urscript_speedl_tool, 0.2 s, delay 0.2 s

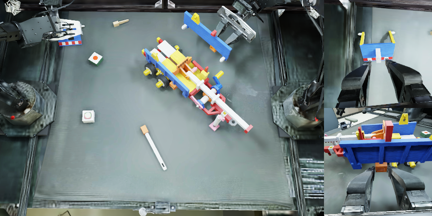R 188 885 565, -70 27 -66, -68 2 73, 24. L -342 924 626, -6 87 50, 99 1 10, 27. Camera 993, 0 93 35, 100 0 0

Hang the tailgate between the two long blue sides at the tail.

speedl(in_tool([0.000, 0.000, 0.000, 0.00, 0.00, 0.00]), a=5) # right
rq_move(255) # right
speedl(in_tool([0.001, -0.001, 0.024, 0.00, 0.00, 0.00]), a=5) # left
rq_move(142) # left
